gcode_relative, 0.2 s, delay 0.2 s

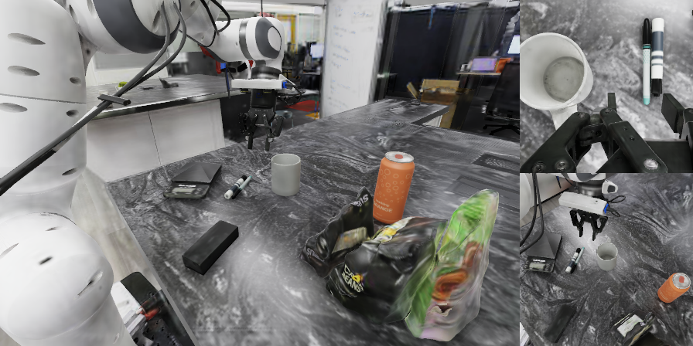R 535 94 111, -37 -14 -92, -37 93 1, 48. Camera 11 -383 385, 66 60 -45, 66 -75 -4

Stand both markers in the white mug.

G91 G1 X-2.6 Y6.6 Z-10.3 A-0.7 B2.0 C0.1 S48.6
